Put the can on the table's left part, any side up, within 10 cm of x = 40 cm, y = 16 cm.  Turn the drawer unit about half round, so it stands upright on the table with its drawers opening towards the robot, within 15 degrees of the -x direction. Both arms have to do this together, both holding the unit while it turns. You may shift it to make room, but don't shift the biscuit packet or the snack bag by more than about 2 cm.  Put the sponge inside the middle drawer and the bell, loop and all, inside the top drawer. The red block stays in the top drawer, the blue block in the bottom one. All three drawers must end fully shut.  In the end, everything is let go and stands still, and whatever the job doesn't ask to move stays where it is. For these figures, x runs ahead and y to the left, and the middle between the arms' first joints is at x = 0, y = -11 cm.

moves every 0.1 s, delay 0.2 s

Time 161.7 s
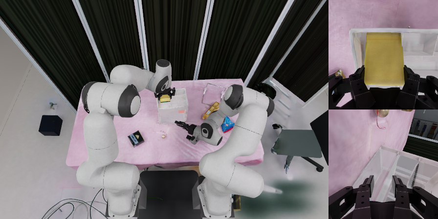C560 R513819409423533555458409496032e587684366 L492774431501600499599500513059e446645346

L500500501501500500460
L500500500500500500460
L500500500500500500460
hold
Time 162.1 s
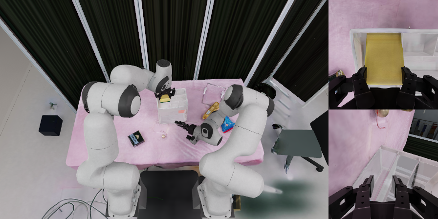C560 R513819409423533555458409496032e587684366 L491774431500600500599500513054e446644345

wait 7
R500500506 L499488497
R499500512 L498477494
R498500517501501500500 L499470487500501500490
R497501515 L501473483
R498502508 L506488473
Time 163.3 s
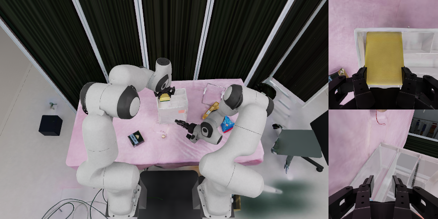C560 R513819412423532556459409496032e586684366 L491768430500600500599500513053e445642342

R500503502 L509496467
L510500466
R500501500500500500468 L510499468
R500501500500500500468 L510499468
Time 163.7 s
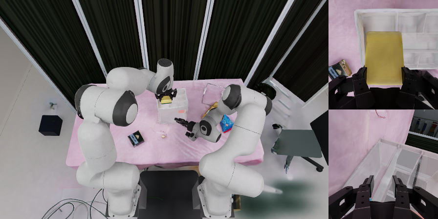C560 R512819415424532556459409496032e585684367 L495763418500600500599500512053e446635332

R500501500500500500471 L512500465
R500500494500500500479 L511506465
R501500487500500499480 L508512467
R501500483500500499480 L506515471
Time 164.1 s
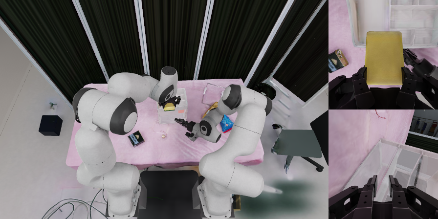C560 R512819414424532556459409496020e586684367 L500763405500600500599500512053e447632326

R502499478 L504522480
R502499475 L502529487
R503499475 L500531491
R503499475 L500530495
